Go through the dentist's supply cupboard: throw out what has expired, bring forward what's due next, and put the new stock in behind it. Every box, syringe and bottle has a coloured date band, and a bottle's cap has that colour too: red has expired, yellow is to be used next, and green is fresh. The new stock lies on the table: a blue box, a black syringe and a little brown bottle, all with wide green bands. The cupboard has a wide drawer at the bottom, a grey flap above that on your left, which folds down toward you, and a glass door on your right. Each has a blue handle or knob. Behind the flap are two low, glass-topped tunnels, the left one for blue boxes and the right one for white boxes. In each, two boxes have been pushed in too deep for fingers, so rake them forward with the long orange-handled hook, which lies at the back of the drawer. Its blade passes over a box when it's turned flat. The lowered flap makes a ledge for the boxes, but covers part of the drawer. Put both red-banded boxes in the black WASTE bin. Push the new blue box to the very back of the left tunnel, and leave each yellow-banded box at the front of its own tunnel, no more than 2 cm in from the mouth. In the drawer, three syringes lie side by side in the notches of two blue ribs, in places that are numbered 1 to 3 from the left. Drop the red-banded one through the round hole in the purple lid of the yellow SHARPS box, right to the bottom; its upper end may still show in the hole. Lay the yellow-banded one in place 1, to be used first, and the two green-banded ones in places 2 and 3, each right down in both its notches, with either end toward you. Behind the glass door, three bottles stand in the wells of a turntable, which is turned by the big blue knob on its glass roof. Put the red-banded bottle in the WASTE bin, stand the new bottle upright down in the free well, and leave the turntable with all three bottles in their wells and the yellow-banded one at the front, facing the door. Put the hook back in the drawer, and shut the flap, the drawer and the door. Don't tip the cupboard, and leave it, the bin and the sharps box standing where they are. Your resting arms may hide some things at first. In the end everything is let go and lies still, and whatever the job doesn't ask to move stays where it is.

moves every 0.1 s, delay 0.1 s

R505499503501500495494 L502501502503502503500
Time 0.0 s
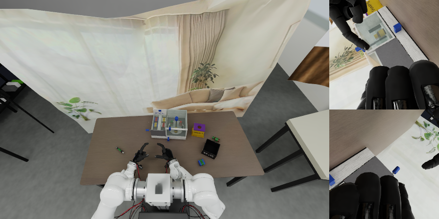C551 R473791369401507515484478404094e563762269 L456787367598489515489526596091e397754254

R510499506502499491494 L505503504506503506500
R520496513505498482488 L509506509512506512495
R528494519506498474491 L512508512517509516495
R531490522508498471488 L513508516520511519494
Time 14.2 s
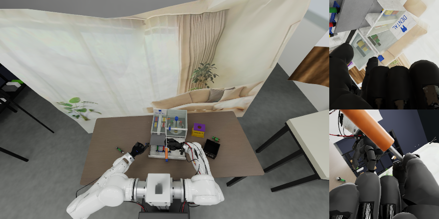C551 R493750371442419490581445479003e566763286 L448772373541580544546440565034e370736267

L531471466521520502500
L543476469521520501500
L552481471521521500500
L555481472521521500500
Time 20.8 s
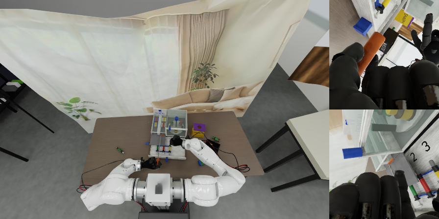C551 R514785396506586551593514466055e594738301 L473802350551580530584445504017e378749282

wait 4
L500500505
L500500510
L502500524
L503500536501500500490
L503499547
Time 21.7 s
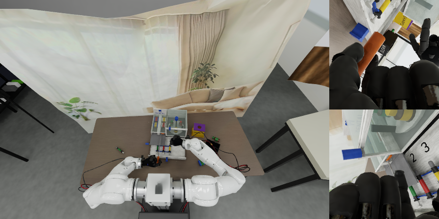C551 R514785396506586551593514466055e594738301 L474802356551581530584445504017e380751286

L502500550
L502500550
L502500549
L503500549
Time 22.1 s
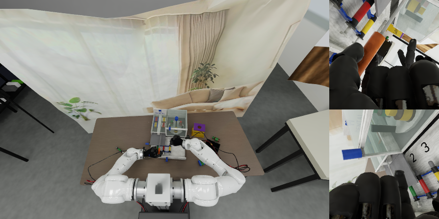C551 R514785396506586551593514466055e594738301 L476802375552580530583445504017e388755300

L503500551
L502500551
L501500551
L501500542501500503490
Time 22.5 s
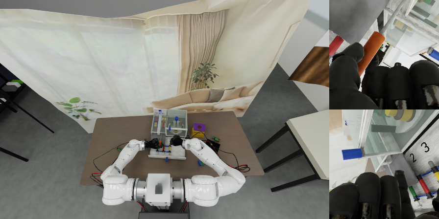C551 R514785396506586551593514466055e594738301 L478802395552580530583445503017e398755315

L500500533501500505490
L499500518501500515490
L499500507502500524490
L501496500504501530490
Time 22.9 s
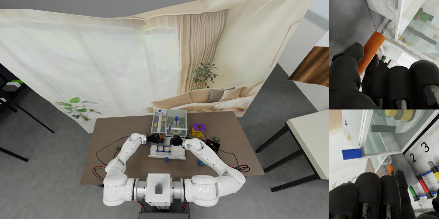C551 R514785396506586551593514466055e594738301 L478803406538587531591459504017e403751325

L502496498504502533490
L503495498503502532490
L503495499503502530490
L503495496503502520490
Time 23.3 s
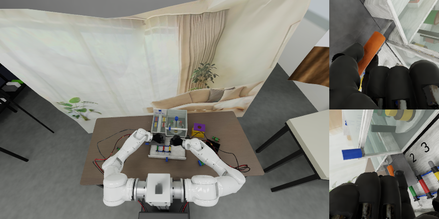C551 R514785396506586551593514466055e594738301 L477804406494594534600505503017e399747327

L504496492502502511490
L500499483501500506490
L500499477
L498499469e480500484
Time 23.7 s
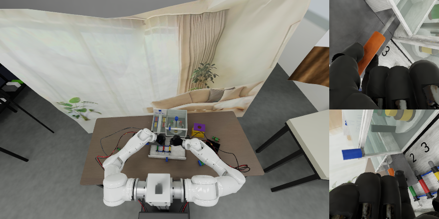C551 R514785396506586551593514466055e594738301 L477803402480591537598521502017e399747328

L497499466e477498483
L497500462
L499500459
L498499459
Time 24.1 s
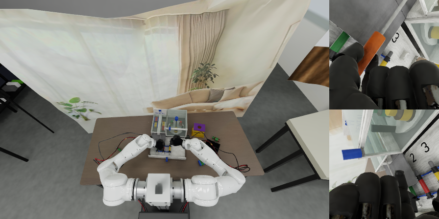C551 R514785396506586551593514466055e594738301 L476803388480591537598521502017e391747321

L498498460
L498499460e480494480
L498499460e479490483
L498500460
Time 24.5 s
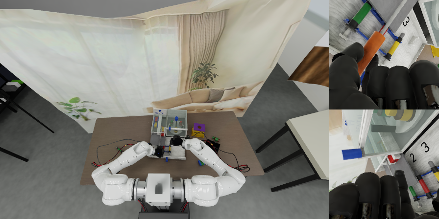C551 R514785396506586551593514466055e594738301 L474803373480591537598521503017e384747311

L499499458
L499499459
L499499460
L499499470e487489490
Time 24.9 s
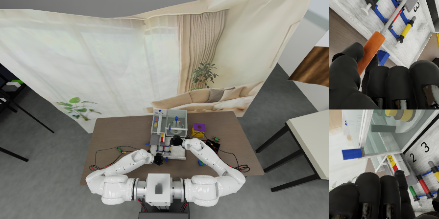C551 R514785396506586551593514466055e594738301 L473803357480591537598521503017e378745304

L500499479e490489497
L499499491
L501499497
hold
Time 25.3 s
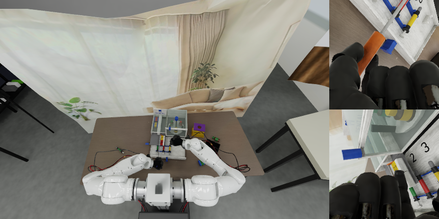C551 R514785396506586551593514466055e594738301 L473803350480591537598521502017e375742301

hold
L501497501500501496490
L501496501500501493490
L498496503499500487490
L498495504499499481490
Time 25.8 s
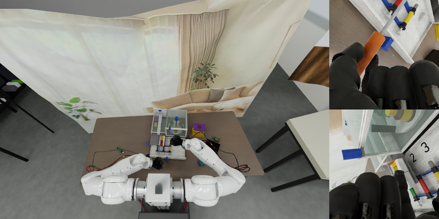C551 R514785396506586551593514466055e594738301 L474801350489592536599512501017e373740300

L495497504498499476490
L496499501498499473490
L494502501498499473490
L495502500497499472490
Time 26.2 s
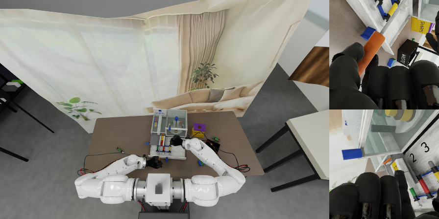C551 R514785396506586551593514466055e594738301 L475799350524591534597474501017e368736296

L493502491497499477490
L493501480497499483490
R490502501499498500500 L491497460497499491490
R481504501498496499500 L488495446496499497490
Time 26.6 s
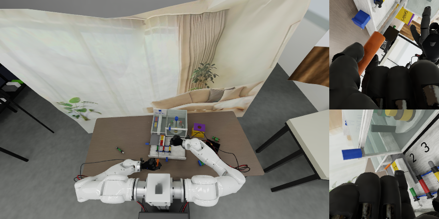C551 R514785396506586551593513466055e593738302 L472798345550581530585447504017e368735291

R459508503495491498500 L490492438496501499490
R444511505493487497500 L492492439496501500490
R435511508493486498500 L494494455497501500490
R436511508493486498500 L497495469497501500490
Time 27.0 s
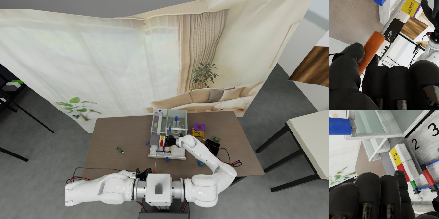C551 R498790397503590544597507479055e585743312 L468796323551582527584446506017e362725285

R452508506495490498500 L498497487
R467504505497494499500 L500498494
R485502503499497499500
R494500501
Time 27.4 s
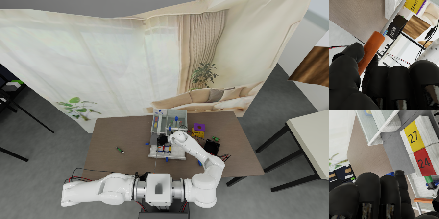C551 R481793400500592538599504490055e572745324 L467795318550583525584446507017e361721284

hold
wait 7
R500502500502501503500
R500504500505502505500
R502513501507504506500
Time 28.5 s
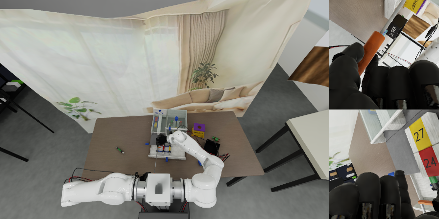C551 R480793400498591541599506491055e571745324 L467794318551583525584446507017e360721284

R502518502508504507500
R503524503504502504500
R505526504
R502517504
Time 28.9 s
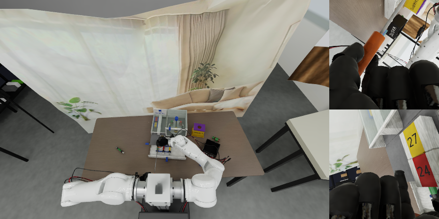C551 R481800402493587549598514488055e572748320 L467794318551583525584446507017e360721284

R500511502
R499504501500500500460
R500502500500500500460
R500500500500501500460
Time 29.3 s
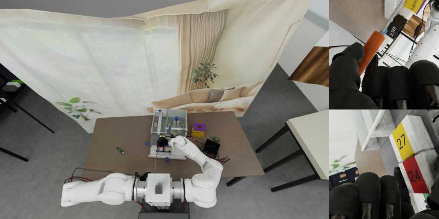C551 R481804402494587548598514488044e570749320 L467794318551583525584446507017e360721284

R500500500500501500460
R500500500500500500460
R500499500500500501460
hold
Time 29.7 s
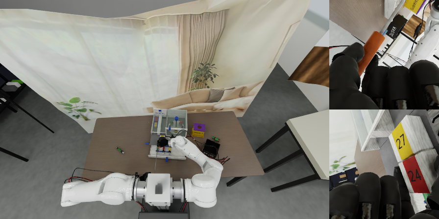C551 R481804402494587548598514488044e570749320 L467794318551583525584446507017e360721284

hold
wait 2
R500495500
R500491500
R505482498500502500490
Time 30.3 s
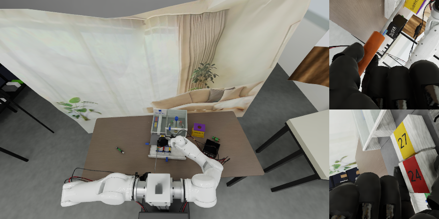C551 R480803402493587548598514488044e571749320 L467794318551583525584446507017e360721284

R511474498499505501490
R528475495498514503490
R543481492497522505490
R555489487495527506490
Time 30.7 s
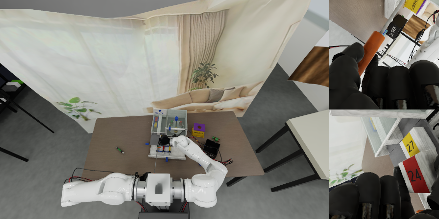C551 R488794401497588547595517473044e577748314 L467794318551583525584446507017e360721284

R558490486494529507490
R560494487494530507490
R561497488494531507490
R561500488494530507490
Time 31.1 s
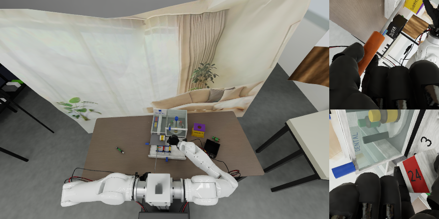C551 R511790397507592539572523434044e586748296 L467794318551583525584446507017e360721284

R560501489495530507490
R559501496495530506490
R558501501494529506490e504496483
R560500514495529507490e499501495
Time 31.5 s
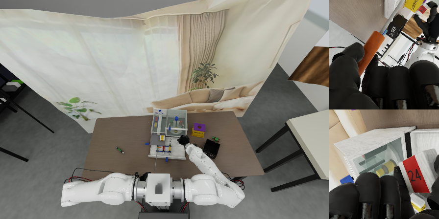C551 R536790394511596527534522409044e590747283 L467794318551583525584446507017e360721284

R562500523495530507490
R561501515495531507490
R558501503496530507490
R557505488495530507490
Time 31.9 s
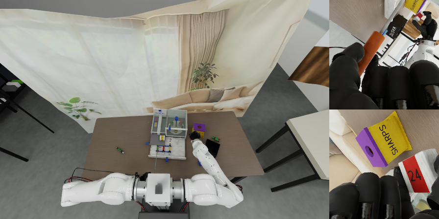C551 R560791399510598515491516402044e588748282 L467794318551583525584446507017e360721284

R558508479494530507490
R556508476494530507490
R556507476495530507490
R542505482497522505490
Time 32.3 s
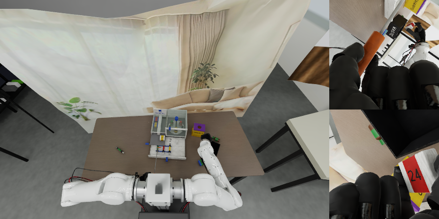C551 R583793390504600503449505414044e586750278 L467794318551583525584446507017e360721284

R529504488498515503490
R512503494499507502490
R504501499
hold
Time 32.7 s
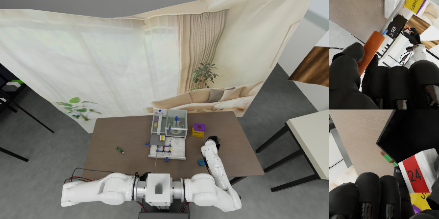C551 R593795386500600501434501425044e585751276 L467794318551583525584446507017e361721284

hold
R500504500 L501501506
R500509500 L503502511
R500519499 L506505523498500500490
R499528498 L508506531497500500490
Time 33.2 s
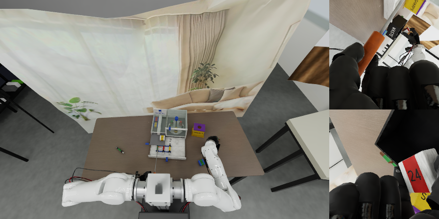C551 R593797386500600501434501425044e584752276 L468795320551583524584446507017e361723285

R499532497 L509506537498500500490
R499532498 L509506536498500500490
R499530499 L506505529
R499529499 L503503523499499500490
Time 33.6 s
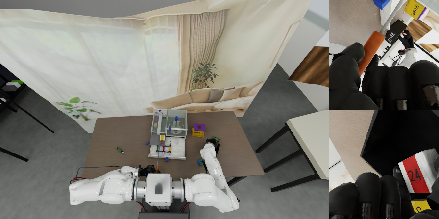C551 R593808386500600501434501425044e581754276 L472797333551584520584447509017e365731288

R499521500 L501502520
R499514499 L501501521
R499505501500500500515 L502501523
R499502501500500500515 L502501524
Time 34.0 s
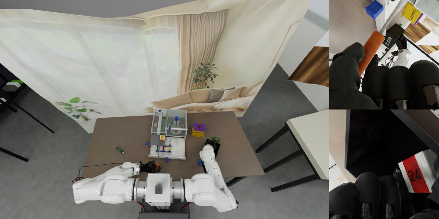C551 R593816385500600501434500425044e579755277 L473798340551584520584447510017e367735290

R500500501500500500514 L501500524
L501500524
L501500524
L501500524
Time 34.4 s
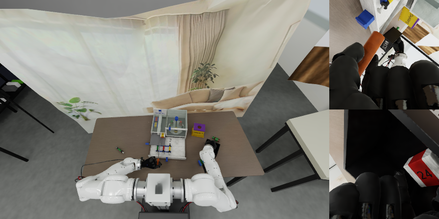C551 R593816386500600501434500425054e579755277 L474798349551584520584447510017e370739294

L501500521
L501500517
L500499504
L499499494
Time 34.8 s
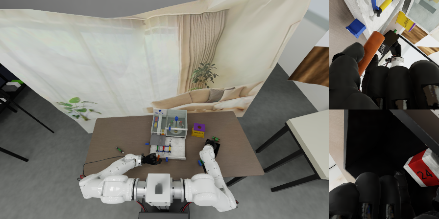C551 R593816386500600501434500425054e579755277 L474798356550584520584447510017e372741296

L488501486502500499490
L477503483504500499490
L460508490507500500490
L450510499509500500490
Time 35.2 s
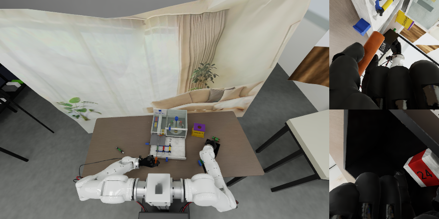C551 R593816386500600500434500425054e579755277 L468799351552582524583445507017e369737293

L456511504507499501490
L469509504504499501490
L486504502
L493503502
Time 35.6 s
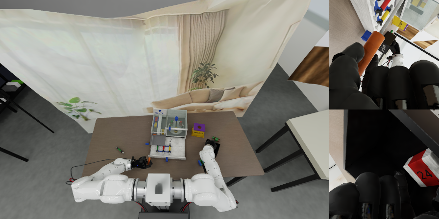C551 R593816386500600500434500425054e579755277 L454802352552579531583445502017e366733292

hold
hold
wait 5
R500492500 L501499506501500500490
R500485500 L501499511
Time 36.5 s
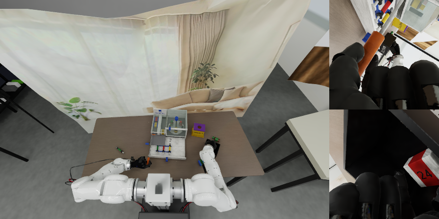C551 R593816386500600500434500425054e579755277 L453802352552579532583445502017e367733292

R500469501 L502499526501501499490
R501458500 L503500537
R495456505502495498500 L503499548
R488462507502490497500 L502500550
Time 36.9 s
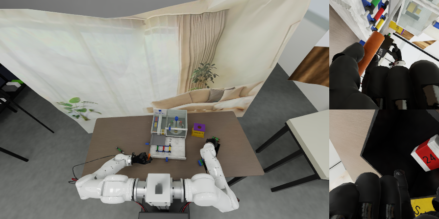C551 R592804386500600500435500424054e582753276 L454802363553579531583444501017e371738297

R473475511503482495500 L502499552
R464483516505475492500 L503500552
R456491517505471491500 L503500552
R456493517505470491500 L503500551
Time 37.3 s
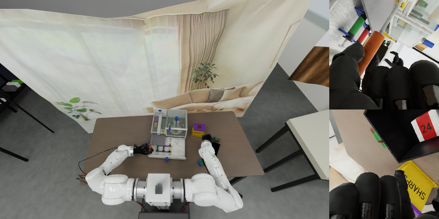C551 R581794392508599507459509409054e587749277 L456802383553578532583444501017e380744309

R456492518504470491500 L502501550
R458492518504471491500 L502501549
R457493512505471491500 L501501539501499504490
R457495506505471491500 L501501531501499506490
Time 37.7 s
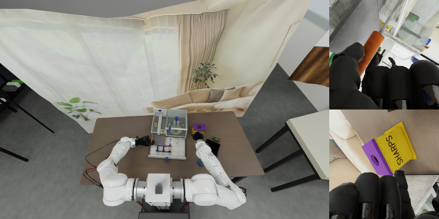C551 R563791399515597518502518402054e591745281 L458802402553578533583444500017e392746323

R455497492505470491500 L500501516501500516490
R454498482505470491500 L501501506501500525490
R453500479504470491500 L501497499503502531490
R453499482504470491500 L504497497503502534490e478476503
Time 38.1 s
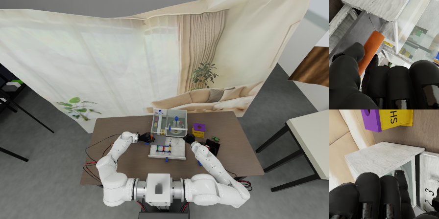C551 R544790396517593533545522414054e595741283 L456803408529589535595469502016e390741327

R454494493505470491500 L504496497503502532490e487479508
R455491501505471491500 L504497497502503530490
R458489507505473492500 L504498493502502520490
R459488508505473493500 L505497490502502511490
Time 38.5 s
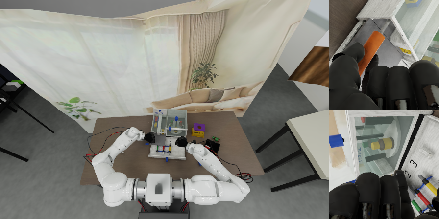C551 R525788393512589545580518443054e596739290 L457803408489592538599512500016e385735329

R470491507504480495500 L500501481500501505490
R480493507503488497500 L498501476
R490497503501494498500 L497501468
R496498501 L498499464
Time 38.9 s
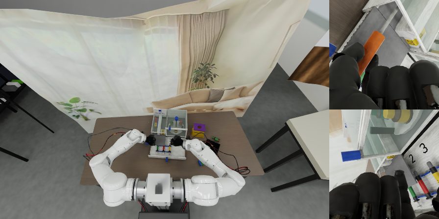C551 R514785396506586551593514465054e594740299 L456803401483591539598518500016e382734325

L499500461
L499500460
L499500459
L499499459
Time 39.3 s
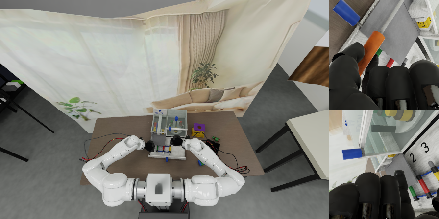C551 R514785396506586551593514466054e593740300 L455803386483591539598519500016e374733316

L499499459
L499499458
L499500458
L499500458
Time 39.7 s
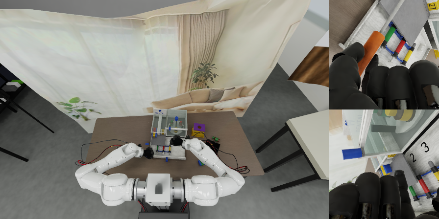C551 R514785396506586551593514466054e593740300 L453803370483590539598519500016e368729307

L499500459
L500500460
L500501470
L500501478
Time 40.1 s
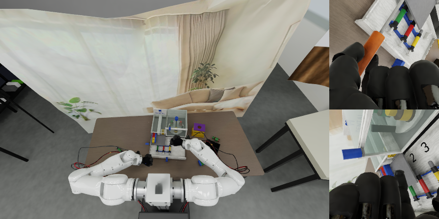C551 R514785396506586551593514466054e593740300 L452802356483590539598518500016e363724300

L500500489
L500500495
hold
hold
